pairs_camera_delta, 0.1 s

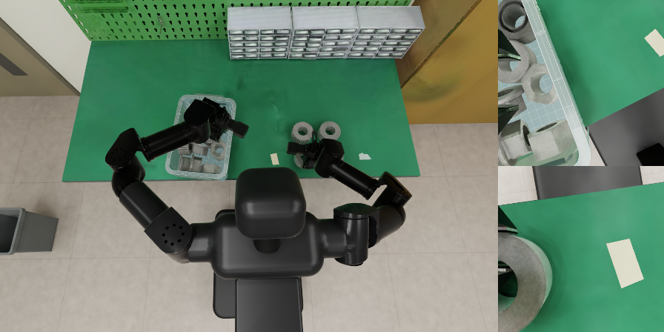R 271 -11 1294, -14 29 94, 16 -94 32, 32. L -126 -131 1136, 1 31 95, -46 84 -28, 46. Camera 1261, -1 -32 -95

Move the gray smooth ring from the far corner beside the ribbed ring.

R: position x=+0 y=+0 z=+0 grip=-13 | L: position x=+0 y=+0 z=+0 rotation rx=+0.0 ry=+0.0 rz=-0.1 grip=-1
